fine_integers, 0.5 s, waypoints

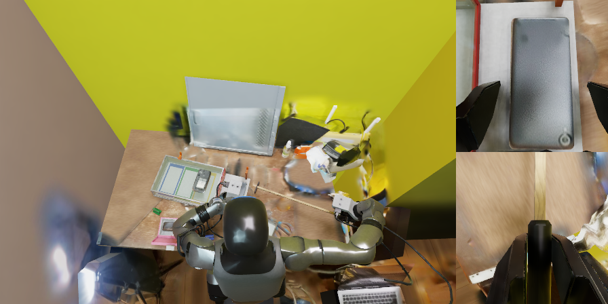R 160 -373 111, 15 31 -94, 90 -44 0, 18. L 278 23 44, 56 -18 -81, -31 -95 0, 81. Camera -143 41 1156, 50 1 -87, -3 -100 -2
15952,-37334,11062,-24776,-15514,-4346,1807,27829,2347,4422,28591,-4491,9347,8136

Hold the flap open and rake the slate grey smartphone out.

15952,-37347,11044,-24793,-15511,-4361,0,28243,2350,3513,28619,-4504,9306,8162
